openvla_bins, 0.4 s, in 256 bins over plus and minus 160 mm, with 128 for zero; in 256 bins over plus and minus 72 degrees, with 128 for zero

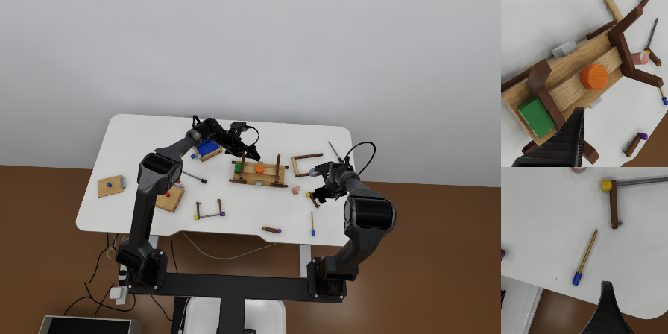R 285 111 1090, 0 41 91, 95 -29 13, 54. L -9 -45 1157, 62 42 66, 67 15 -73, 99. Camera 1200, 2 -46 -89

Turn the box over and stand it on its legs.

127 127 128 128 128 128 140 153 143 156 161 146 170 255
